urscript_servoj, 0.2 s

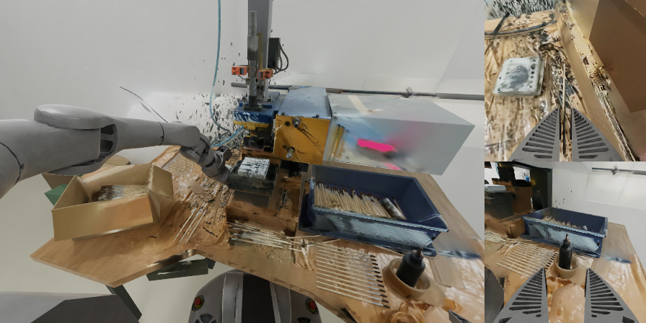R joints -173 13 44 -144 25 5 37, -66 -410 136, 87 2 -49, 8 -99 10, 73. L joints 2 30 106 -62 -95 37 2, 468 109 18, 46 -27 -85, -50 -86 0, 18. Base. Camera -236 27 588, 85 3 -53, 3 -100 -1
servoj([-3.0126, 0.2294, 0.7683, -2.5154, 0.4410, 0.0798, 0.6380]) # right
rq_move(99) # right
servoj([0.0346, 0.5314, 1.8547, -1.0874, -1.6665, 0.6440, 0.0374]) # left
rq_move(216) # left
set_base([0.000, 0.000, 0.0000])

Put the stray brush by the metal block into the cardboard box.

rq_move(98) # right
servoj([0.0361, 0.5302, 1.8547, -1.0767, -1.6640, 0.6440, 0.0306]) # left
rq_move(218) # left
set_base([0.000, 0.000, -0.0002])
